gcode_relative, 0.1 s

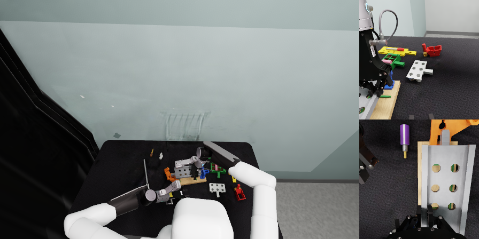R 483 -18 114, -4 22 -97, 97 23 1, 9. L 360 21 116, 34 -80 -49, -94 -34 -11, 26. Camera -79 65 1197, 70 2 -71, 5 -100 3

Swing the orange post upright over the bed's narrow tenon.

T1 G91 G1 X0.8 Y-0.3 Z-1.7 A0.0 B0.0 C0.0 S0.0
T2 G91 G1 X0.0 Y0.0 Z0.0 A0.0 B0.0 C0.0 S26.4
